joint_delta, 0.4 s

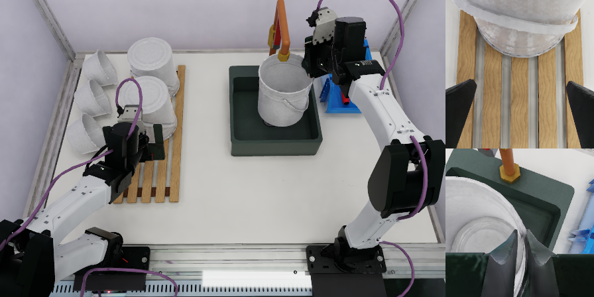R joints 7 96 84 -19 -14 -8, 478 -216 245, 80 33 -50, 38 -92 0, 8. L joints -20 62 26 3 -17 -11, 309 237 107, 86 0 -51, 0 -100 0, 87. Camera -171 1 943, 48 1 -88, 0 -100 -1

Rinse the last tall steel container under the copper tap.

R496503526487485496492 L500500500500500500499
